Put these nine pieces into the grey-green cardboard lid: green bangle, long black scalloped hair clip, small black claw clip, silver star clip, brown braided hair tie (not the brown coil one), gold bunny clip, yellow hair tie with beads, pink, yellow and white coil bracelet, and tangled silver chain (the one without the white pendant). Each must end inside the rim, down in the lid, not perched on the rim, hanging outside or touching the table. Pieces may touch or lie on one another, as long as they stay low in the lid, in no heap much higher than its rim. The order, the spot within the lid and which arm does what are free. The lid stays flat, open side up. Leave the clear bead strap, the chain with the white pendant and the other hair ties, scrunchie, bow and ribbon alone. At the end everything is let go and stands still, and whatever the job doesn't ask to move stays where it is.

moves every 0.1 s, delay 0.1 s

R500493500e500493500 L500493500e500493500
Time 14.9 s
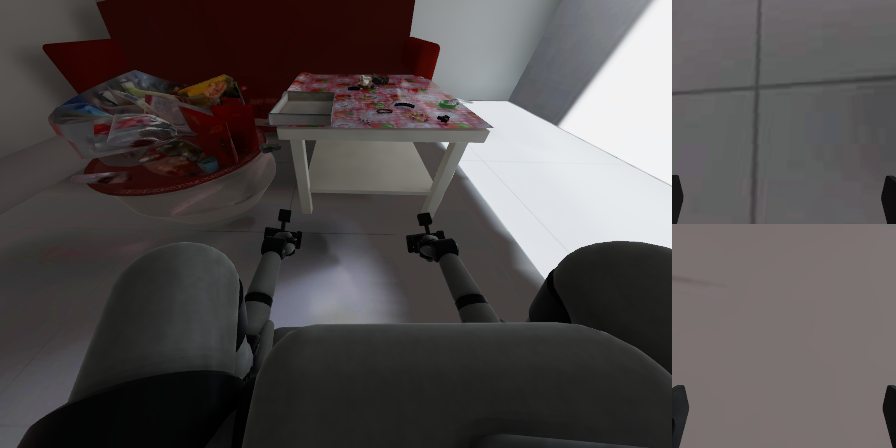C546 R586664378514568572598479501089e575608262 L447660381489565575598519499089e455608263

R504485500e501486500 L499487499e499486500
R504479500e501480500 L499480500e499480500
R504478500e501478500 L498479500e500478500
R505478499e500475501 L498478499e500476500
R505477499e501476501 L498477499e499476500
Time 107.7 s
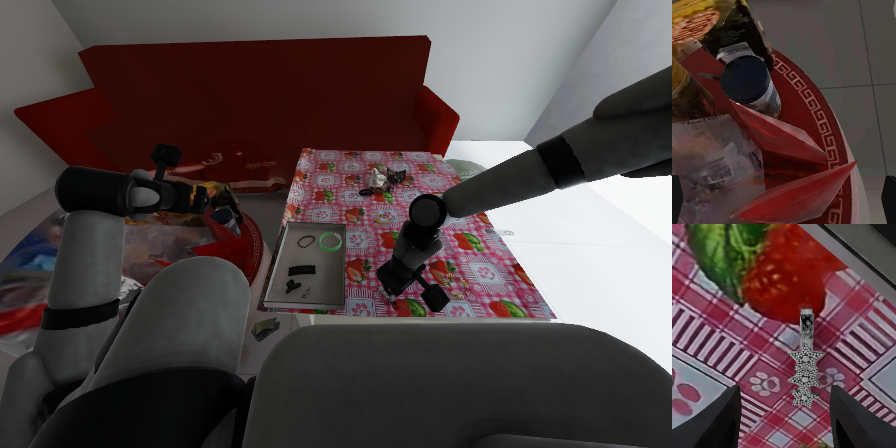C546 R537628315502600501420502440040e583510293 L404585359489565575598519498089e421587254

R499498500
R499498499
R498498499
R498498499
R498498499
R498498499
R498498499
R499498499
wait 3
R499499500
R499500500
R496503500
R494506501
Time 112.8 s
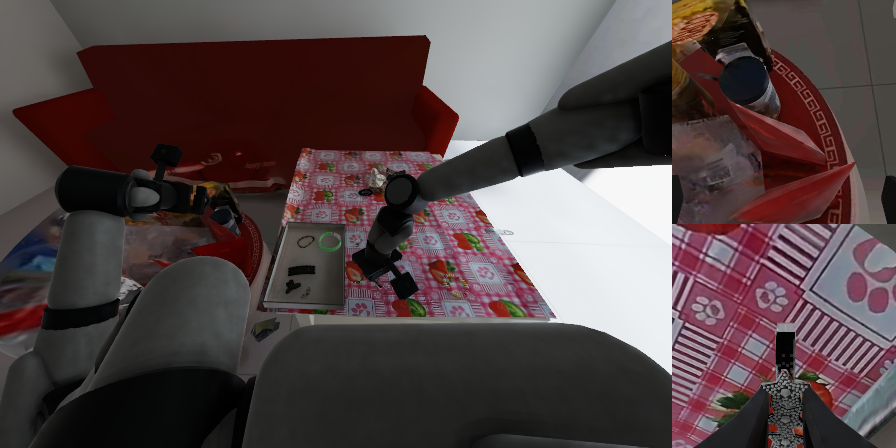C546 R521623322500600499412500453015e576513299 L404585359489565575598519498089e421587254

R438496532501519499500
R436497532500519499500
R434497531500519499500
R434497530500519499500
R437502527500516499500e455533512
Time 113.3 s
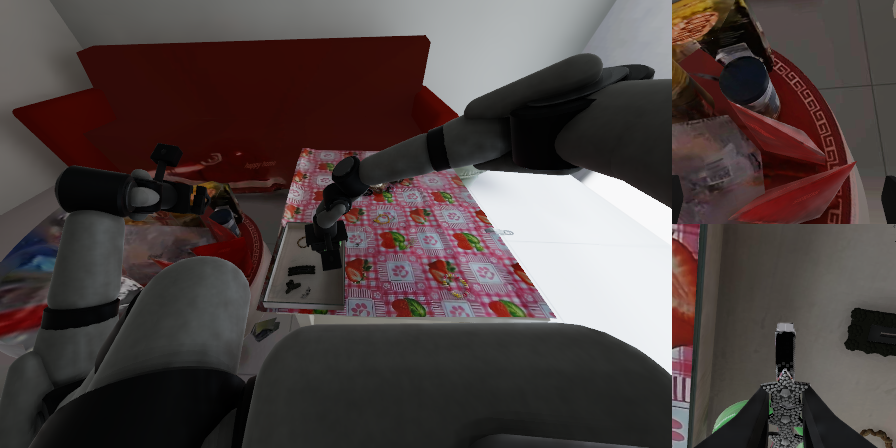C546 R490620339500600500401500486015e557523308 L404585359489565575598519498089e421587254

R439508525500513500500e451537507
R459527514499508500500
R477539505499505499500
R491536498
R498526498
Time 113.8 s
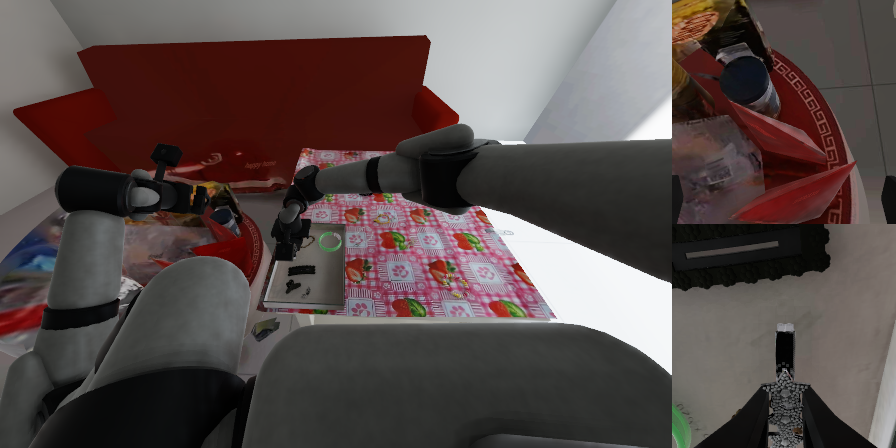C546 R469630348500600499400500504015e539538311 L404585359489565575598519498089e421587254

R500514499500500500514
R499505500501499500514
R499501500501499500510
hold
hold
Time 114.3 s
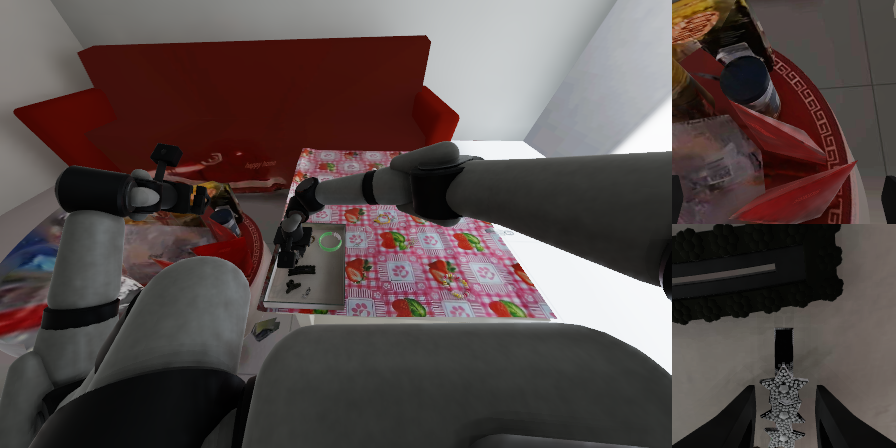C546 R469636348500600499400500505027e538542310 L404585359489565575598519498089e421587254

hold
R500498501
R500497501
R500489500
R500481501500501499500
R505467502500504499517
R512458504500506499517
R536463510501509499510
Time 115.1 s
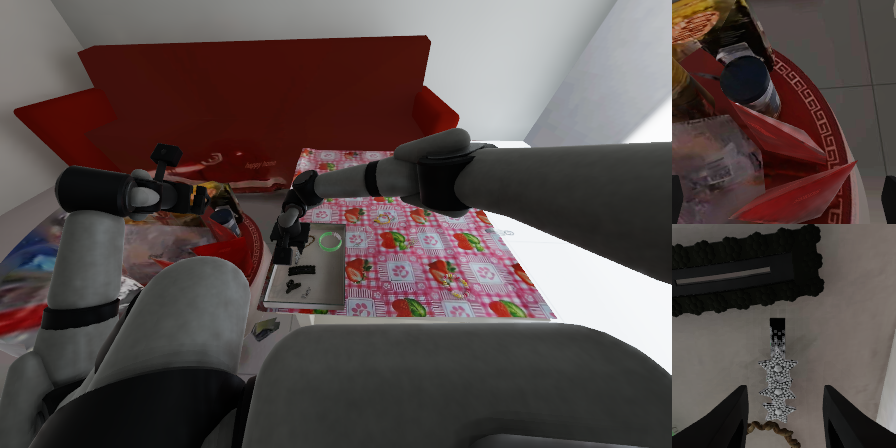C546 R468628346499600498400500506038e541537310 L404585359489565575598519498089e421587254

R557474513501511499500
R575490516501514498500
R579498518501516499500
R578501514500516499500e553489489
R576501512500515500500e551492486
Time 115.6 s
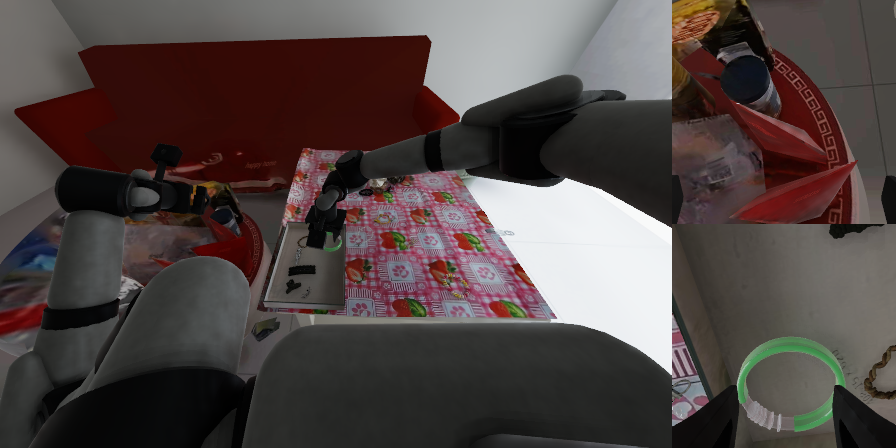C546 R497620351501600499403501525043e562525308 L404585359489565575598519498089e421587254

R576501512500515500500
R576501513501515500500
R576503510500515499500
R574502511500515499500
R571505510500514500500
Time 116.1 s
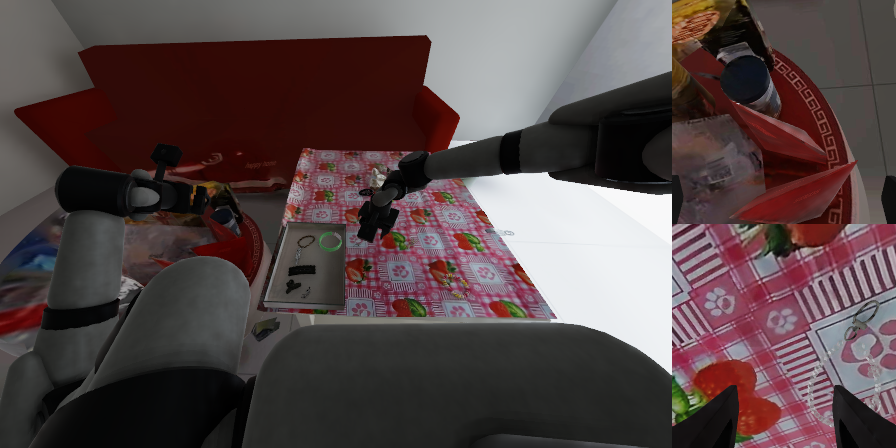C546 R533622357501600499412501548043e582523301 L404585359489565575598519498089e421587254

R570509510500514500500
R561511508500512500500e523509488
R551514504499510500500e519511491
R536510502499507500500
R527506502500505500500
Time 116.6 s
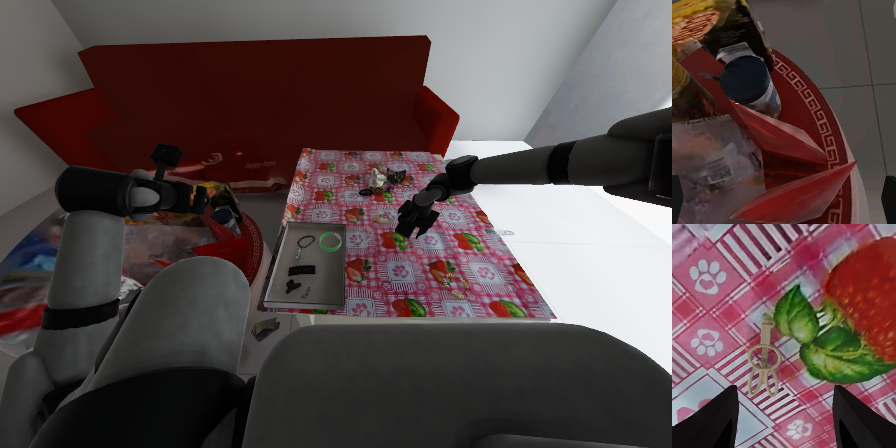C546 R562626361501600499424501565043e592524296 L404585359489565575598519498089e421587254

R513501503
R508500502
R503499501
R502498501
R502498502
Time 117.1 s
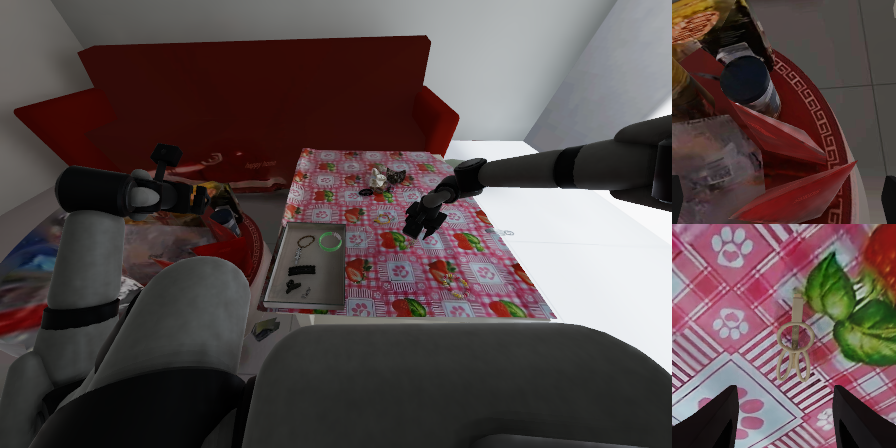C546 R567628361500600499425501567043e593526295 L404585359489565575598519498089e421587254

R502498502
R502499501
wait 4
R500499500500501500500
R499500499
R497503499
R495506498500502500500
R493512497500503500500
